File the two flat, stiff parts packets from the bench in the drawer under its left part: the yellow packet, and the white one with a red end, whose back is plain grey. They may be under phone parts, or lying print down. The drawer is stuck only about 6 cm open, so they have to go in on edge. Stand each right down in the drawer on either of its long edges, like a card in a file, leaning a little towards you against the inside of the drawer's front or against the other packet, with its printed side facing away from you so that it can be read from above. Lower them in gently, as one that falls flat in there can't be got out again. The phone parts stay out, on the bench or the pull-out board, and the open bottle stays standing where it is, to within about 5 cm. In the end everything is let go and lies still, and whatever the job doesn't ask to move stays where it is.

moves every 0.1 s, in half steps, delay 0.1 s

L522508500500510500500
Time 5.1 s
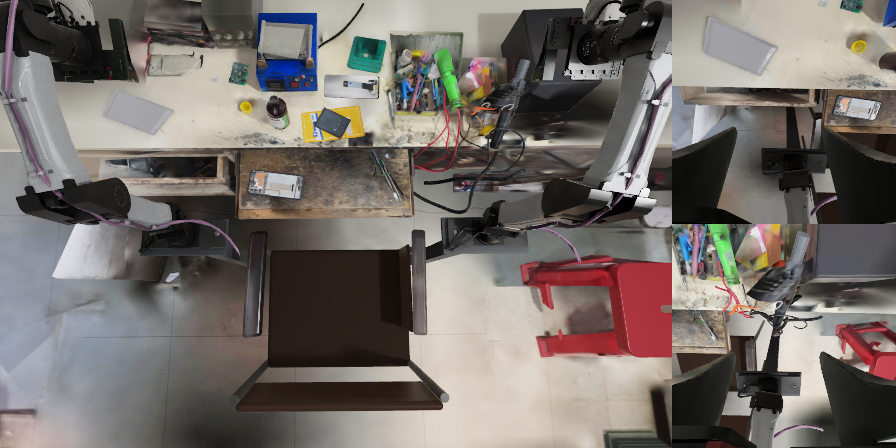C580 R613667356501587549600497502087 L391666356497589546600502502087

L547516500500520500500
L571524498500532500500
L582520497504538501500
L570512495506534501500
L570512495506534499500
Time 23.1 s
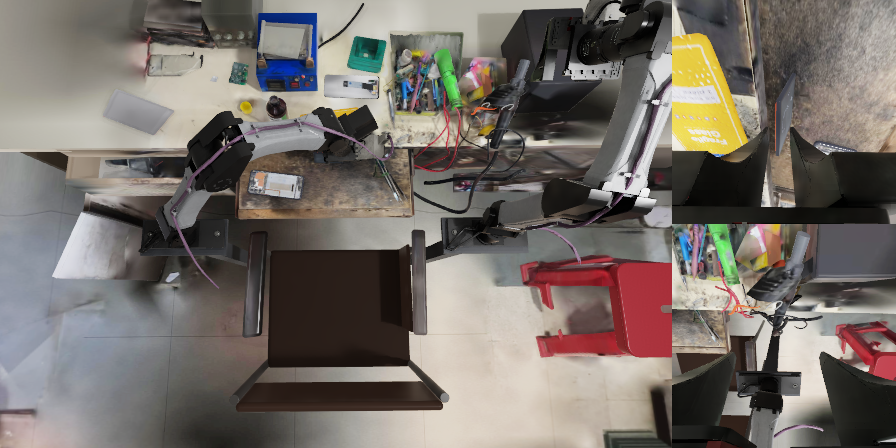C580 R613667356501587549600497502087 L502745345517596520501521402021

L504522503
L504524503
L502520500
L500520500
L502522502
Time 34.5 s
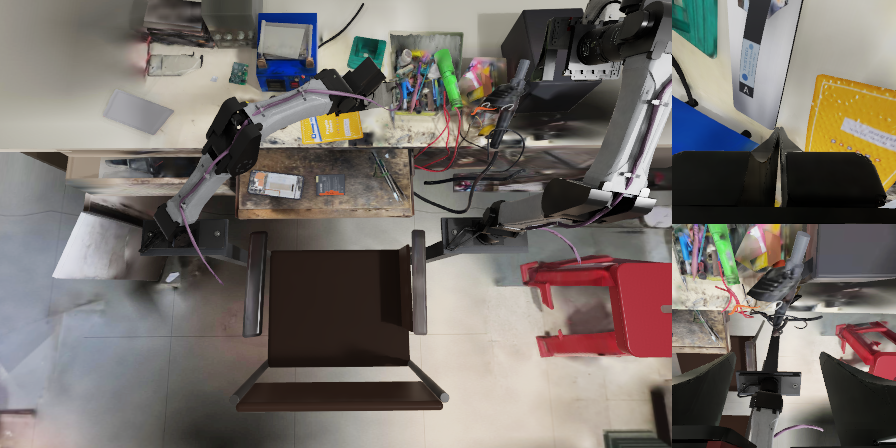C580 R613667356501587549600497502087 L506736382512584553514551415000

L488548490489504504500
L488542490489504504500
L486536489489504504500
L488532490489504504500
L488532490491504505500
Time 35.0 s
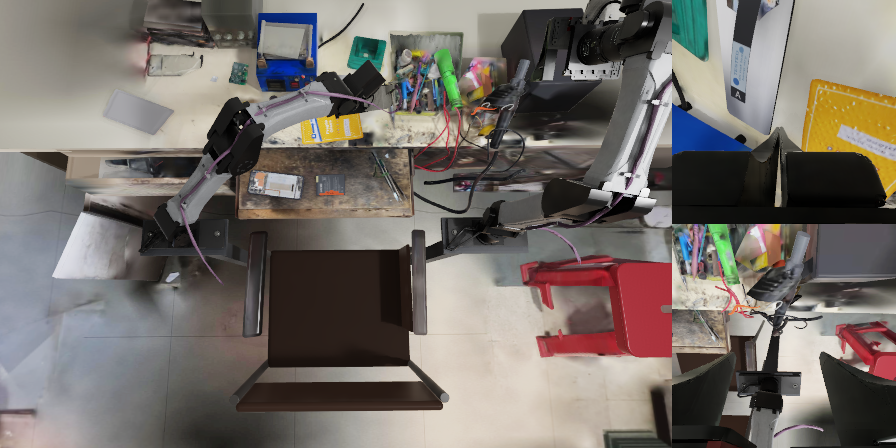C580 R613667356501587549600497502087 L506738382512584552514551415000

L488530490491504505500
L489526492491504505500
L492514497494502501500
L496506497
L496504497
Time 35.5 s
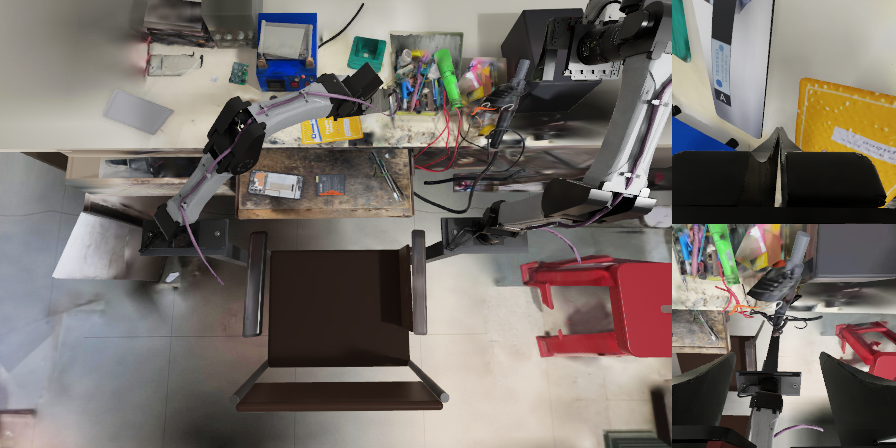C580 R613667356501587549600497502087 L505742381512586550512548413000

L496504497
L496504497
L496502497
L496504497
L496504497
L496502497
L496504497
L496502497
L496502497
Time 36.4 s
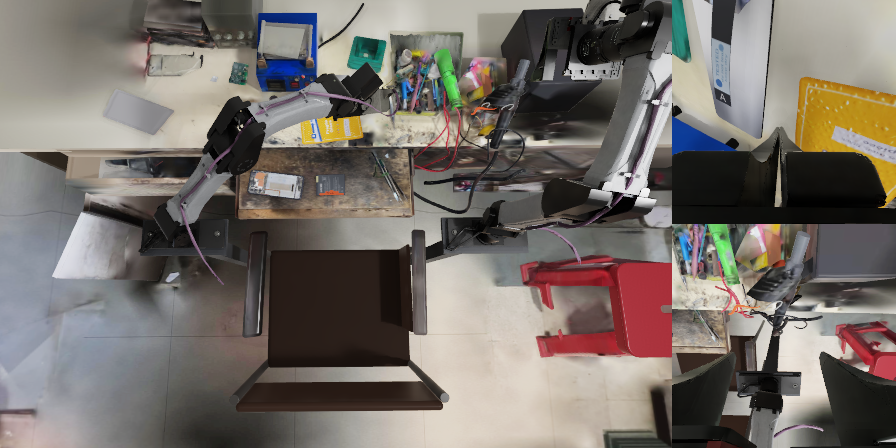C580 R613667356501587549600497502087 L505742381512586550512548413000

hold
hold
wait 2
L498496486
L498492473
L502492464
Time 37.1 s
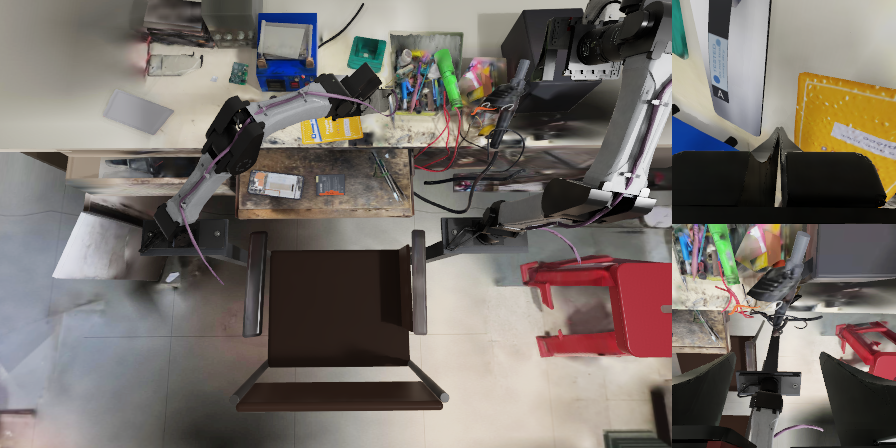C580 R613667356501587549600497502087 L503742380511587549511548413000

L509492459
L513492458
L518492452
L523490447
L525490445
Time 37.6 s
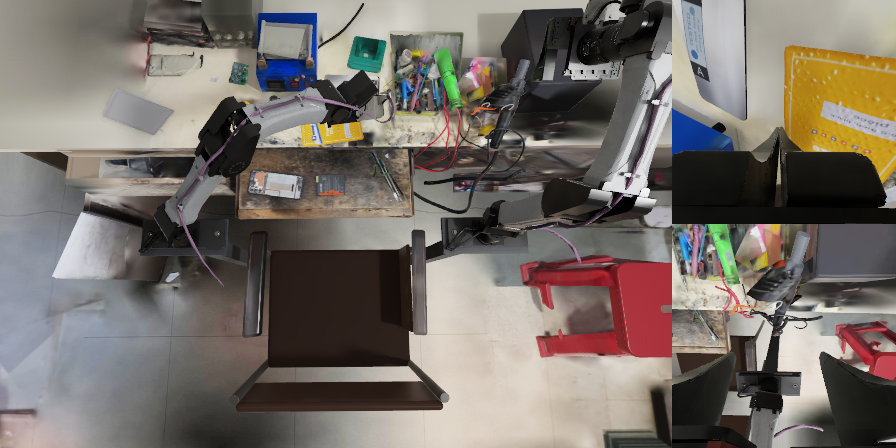C580 R613667356501587549600497502087 L500742375509587549512547413000

L527490446503502494500
L527490446503502494500
L528490456501502494500
L528490468501504494500
L526490478501504492500
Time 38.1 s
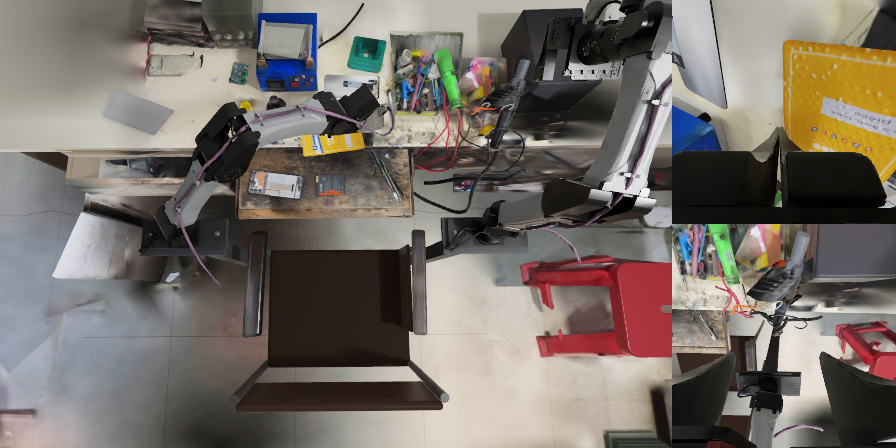C580 R613667356501587549600497502087 L500742368507587549512548413000

L526490478499504492500
L521486481503500494500
L517480485505496497500
L505464493512490498500
L493448505518482499500
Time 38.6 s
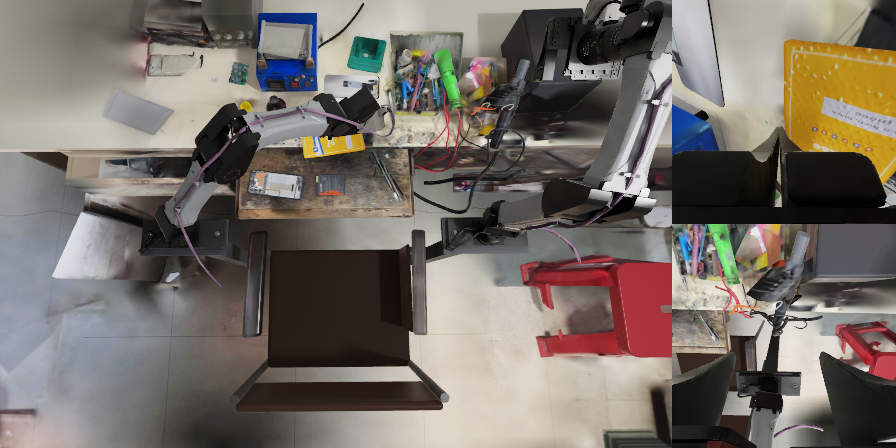C580 R613667356501587549600497502087 L500742367507586550513549414000

L487422514525478496500
L486394524532476493500
L495396528532482489500
L508404528530490489500
L511422522524494490500
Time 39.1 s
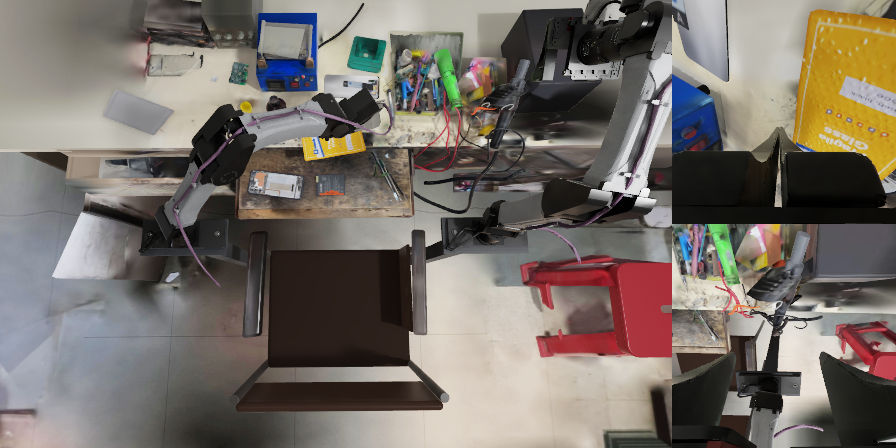C580 R613667356501587549600497502087 L496738366500584554522552418000

L513436520521496493500
L513438518519498493500
L515438519519498493500
L515442517517500493500
L516452515513500492500
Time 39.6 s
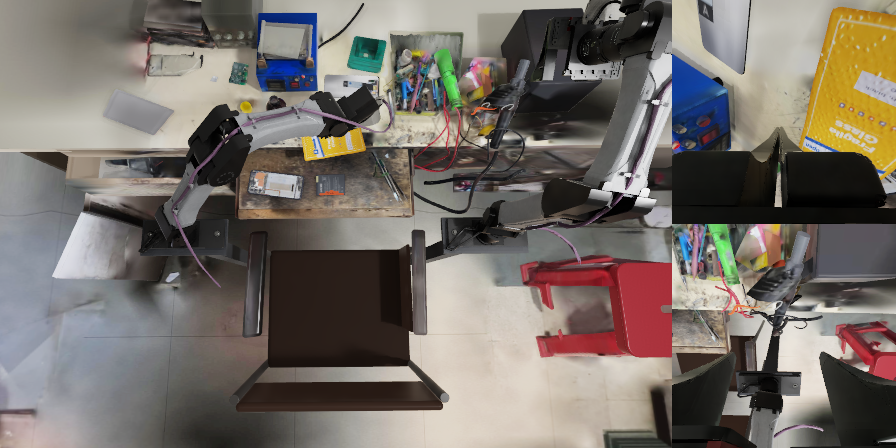C580 R613667356501587549600497502087 L495734367499582558524556421000

L512470510509500495500
L509486508
L506496503
hold
hold
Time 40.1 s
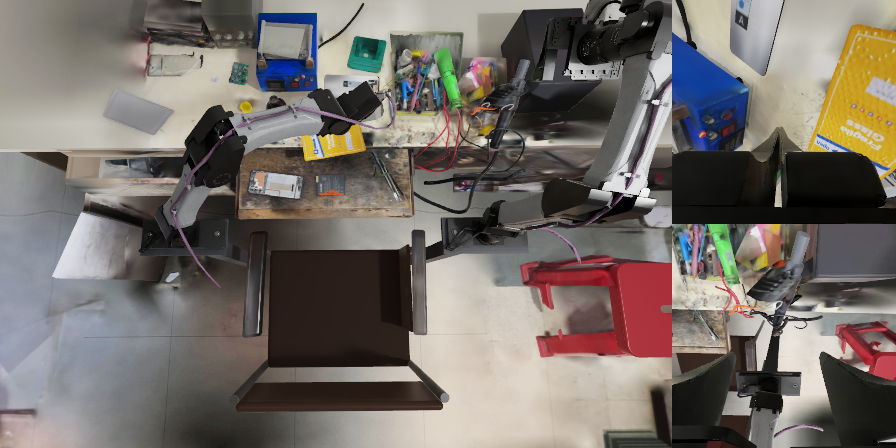C580 R613667356501587549600497502087 L497729369501578562526560424000

L502504500
hold
L500504498
L498506498
L498508498
L498506498
L498506498
L503506472507500507500
L505504444516498513500
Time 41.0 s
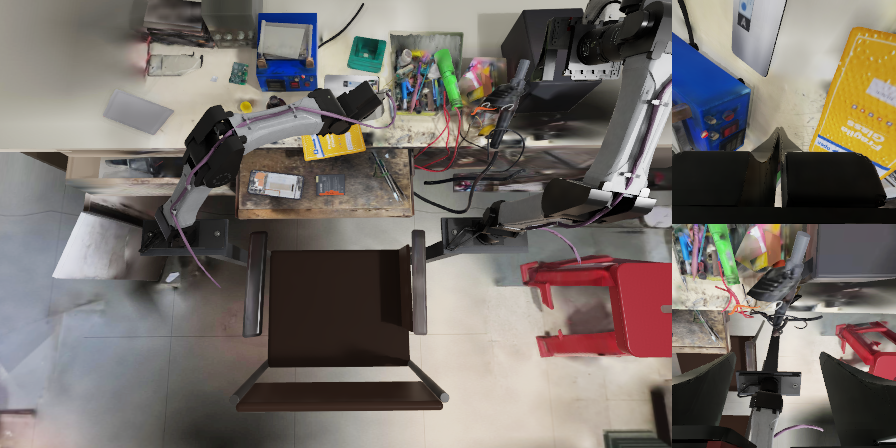C580 R613667356501587549600497502087 L497728369502578563526560424000

L505504420525496518500
L496506412529492521500
L485502435527488519500
L481502442532484517500
L480508438533482520500
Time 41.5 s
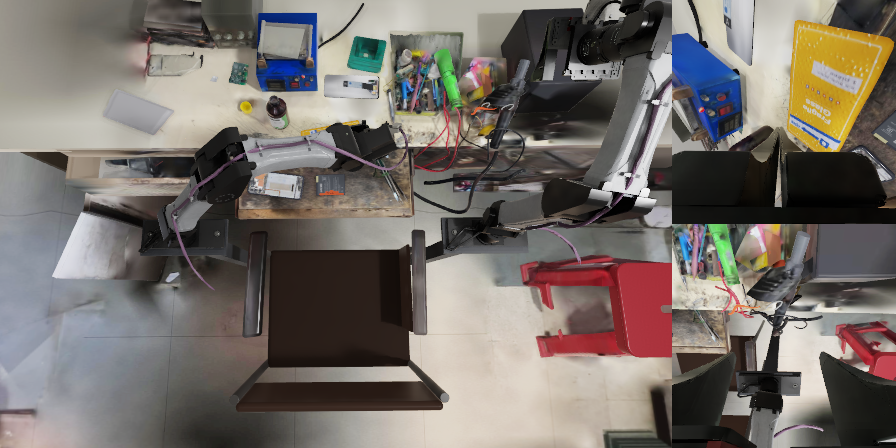C580 R613667356501587549600497502087 L502726352497569572516572432000

L487514445532484517500
L502522441534486514500
L504522440536486512500
L504522450534488506500
L505542468529490499500
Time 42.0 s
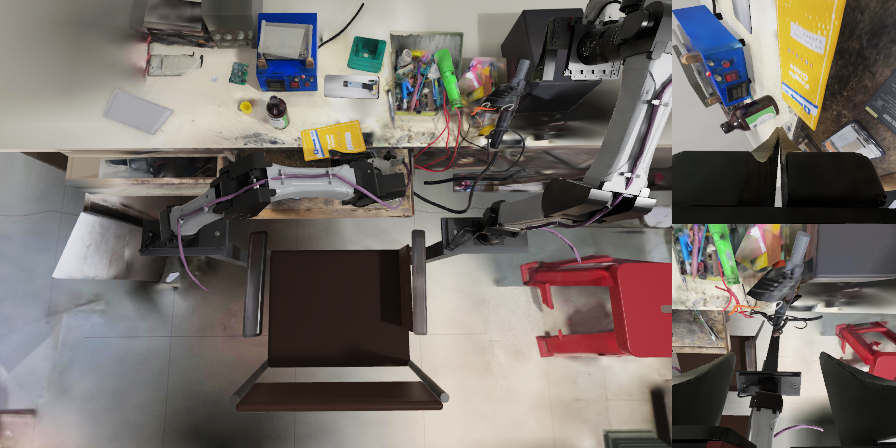C580 R613667356501587549600497502087 L501727337484554582506584446000

L502552488521490495500
L496554499516492499500
L491552503512494502500
L493544503510496502540
L494540501508496503540
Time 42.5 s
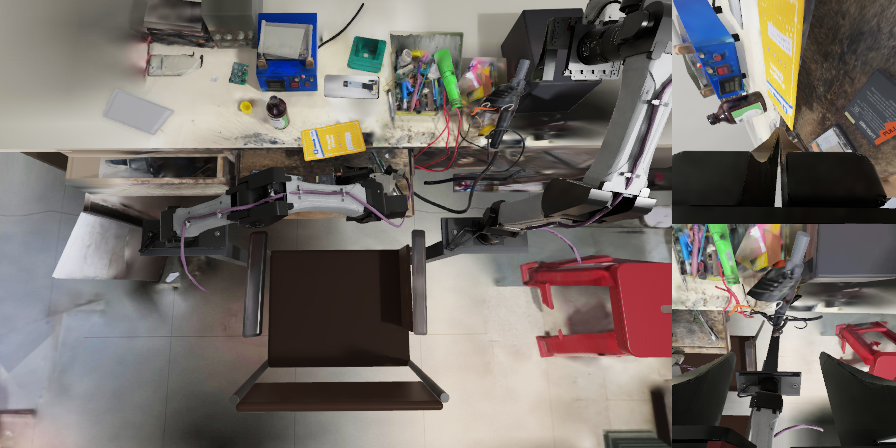C580 R613667356501587549600497502087 L503734333482547586508588453007

L493540503508498503540
L495538503506498503519
L493536503506498503512
L491538503506498503500
L491540503506498503500
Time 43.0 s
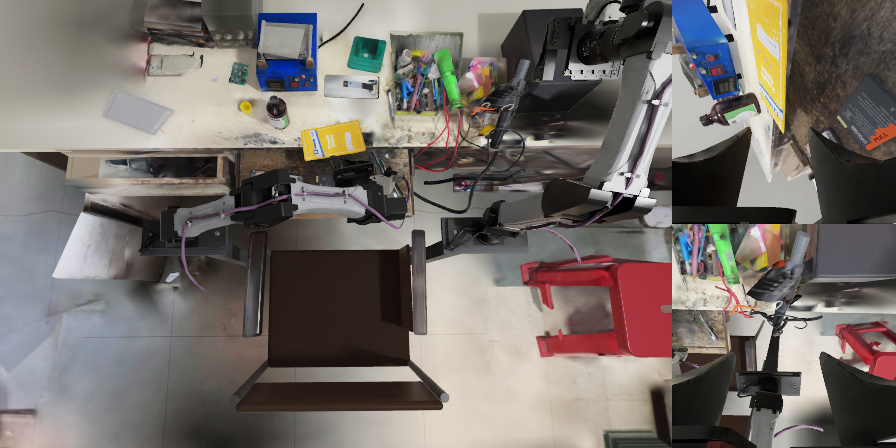C580 R613667356501587549600497502087 L503738333482547587509588454058

L489534502505500505500
L488530502505500507500
L486526502505500509500
L484526501504500511500
L483526503505500509500
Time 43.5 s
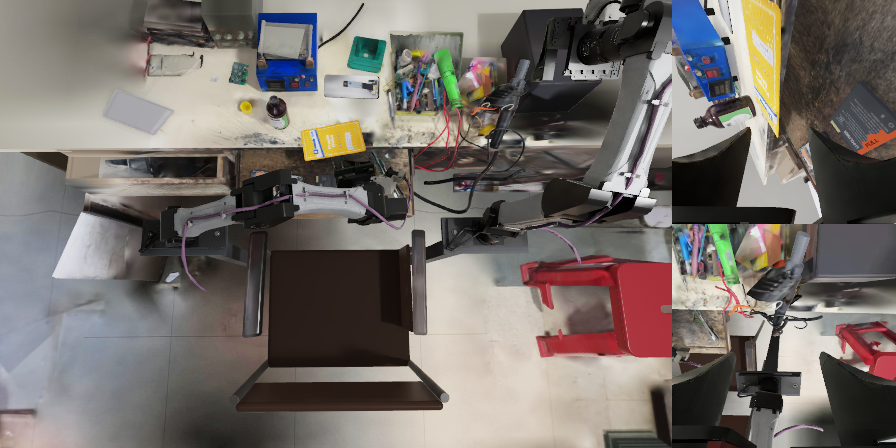C580 R613667356501587549600497502087 L504739333483547587512588454058

L483526503505500509500
L484522501505498509500
L490514500503498507500
L496506501
L502496500
